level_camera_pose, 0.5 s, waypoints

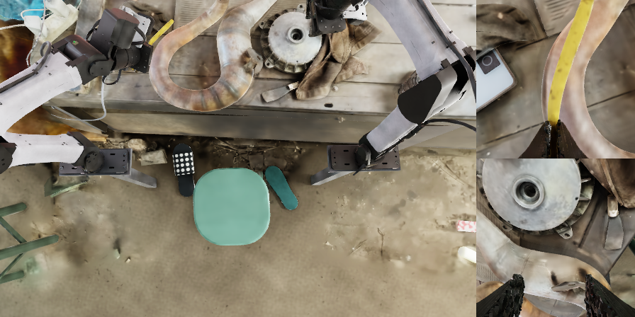R 177 680 464, -19 97 17, 16 20 -97, 44. L -253 757 442, 19 80 57, 92 6 -38, 6. Camera 904, -1 98 19, 100 1 0
R544670366481597517516520403044 L437689361519580557592506462006

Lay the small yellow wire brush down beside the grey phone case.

R545670366481597517517520403045 L422700358517580557596501470000
